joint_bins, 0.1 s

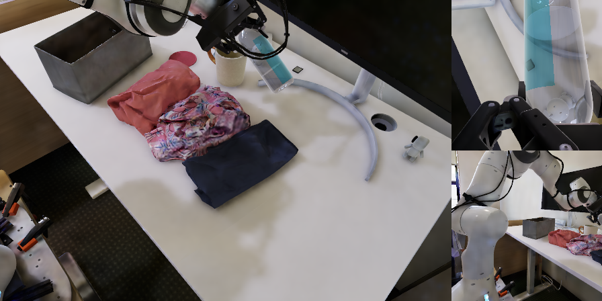R joints 28 25 -36 -104 -9 166 -48, 786 -83 150, 63 -29 -72, -59 43 -68, 65. Camera 232 -529 582, 46 44 -78, 72 -70 3

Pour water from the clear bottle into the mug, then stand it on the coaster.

143 136 111 128 116 129 138 74
